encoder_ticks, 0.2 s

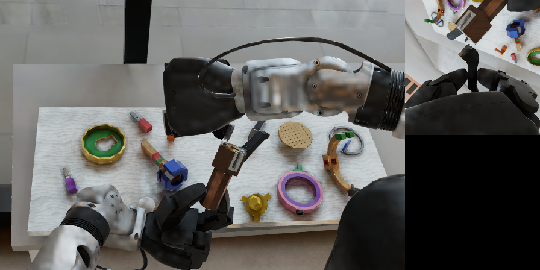R joints -130 -24 101 13 -5 -17 13, 294 85 285, 55 -38 -74, -5 88 -48, 12, tips -18 90 121, -16 109 113, -53 60 56. L joints -32 46 -48 21 -92 72 -59, 222 77 195, 3 -39 92, 2 -92 -40, 23, tips 2 67 127, 2 97 130, 42 40 58. Camera -135 202 780, 61 -16 -78, -8 -99 14
563,1777,3201,2191,1996,1860,2193,12,-18,90,121,-16,109,113,-53,60,56,1686,2569,1507,2286,997,2869,1378,23,2,67,127,2,97,130,42,40,58

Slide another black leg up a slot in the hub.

564,1782,3203,2178,1992,1878,2191,0,-18,90,121,-16,109,113,-53,60,56,1686,2569,1507,2286,997,2869,1378,0,2,68,127,2,98,131,42,40,58
